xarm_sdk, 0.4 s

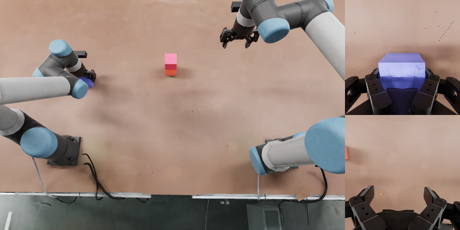R 411 -265 287, 0 0 -100, 2 -100 0, 85. L 376 467 28, 0 1 -100, 2 -100 -1, 63. Camera -158 -18 1060, 32 2 -95, 2 -100 -1
right.set_servo_cartesian([410.7, -265.1, 287.4, 179.9, 0.0, 1.1])
right.set_gripper_position(849)
left.set_servo_cartesian([376.3, 467.1, 28.2, -179.6, -0.3, 1.1])
left.set_gripper_position(630)

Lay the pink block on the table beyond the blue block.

right.set_servo_cartesian([410.7, -265.2, 287.5, 179.9, 0.0, 1.1])
right.set_gripper_position(847)
left.set_servo_cartesian([379.6, 451.2, 92.4, -180.0, -0.1, 1.1])
left.set_gripper_position(850)
